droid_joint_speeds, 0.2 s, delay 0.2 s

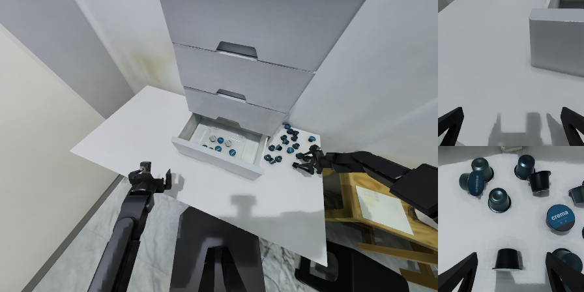R joints -23 56 52 -53 -24 46 -10, 480 -431 63, 38 51 -77, 81 -59 1, 69. L joints -30 -8 5 112 1 0 -26, 393 275 141, 84 9 -54, 1 -99 -15, 99. Torso joints 20. Base. Camera 214 24 655, 51 -3 -86, 0 -100 3

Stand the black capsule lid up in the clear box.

[0.03, -0.01, 0.02, 0.29, 0.29, 0.00, -0.84, 0.30, 0.00, 0.00, 0.00, 0.00, 0.00, 0.00, 0.00, 0.01, 0.000, 0.000, 0.000, 0.00]
